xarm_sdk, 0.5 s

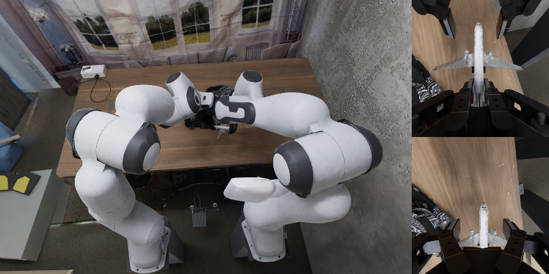R 409 -154 188, 4 14 -99, -97 25 0, 62. L 426 -68 174, -11 -45 -89, -97 24 0, 14. Camera -200 2 1129, 51 -3 -86, -8 -100 -1
right.set_servo_cartesian([408.7, -153.8, 187.9, -179.8, 8.6, -104.2])
right.set_gripper_position(617)
left.set_servo_cartesian([426.1, -68.3, 173.5, 179.8, -27.6, -103.7])
left.set_gripper_position(139)

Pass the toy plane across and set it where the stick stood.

right.set_servo_cartesian([423.5, -164.4, 250.3, -180.1, 7.8, -104.4])
right.set_gripper_position(850)
left.set_servo_cartesian([441.6, -30.7, 165.5, 180.1, -27.7, -102.5])
left.set_gripper_position(3)
